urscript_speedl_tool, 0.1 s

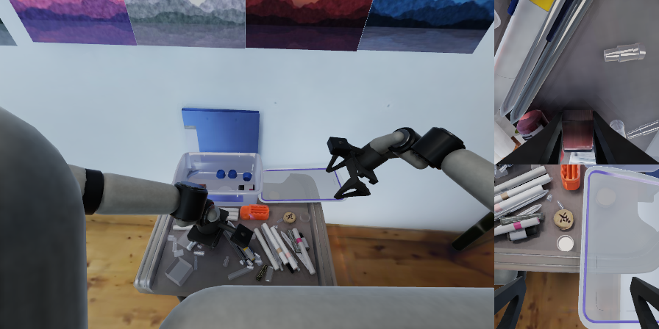R 235 486 422, -55 83 0, 0 0 100, 89. L -88 613 317, 0 100 0, -37 -1 -93, 25. Base. Camera 629, 1 71 71, 100 -1 0

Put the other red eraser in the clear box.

speedl(in_tool([0.000, 0.000, 0.000, 0.00, 0.00, 0.00]), a=5) # right
rq_move(3) # right
speedl(in_tool([0.009, -0.006, -0.020, 0.00, 0.02, 0.03]), a=5) # left
rq_move(255) # left
set_base([0.000, 0.000, 0.00])
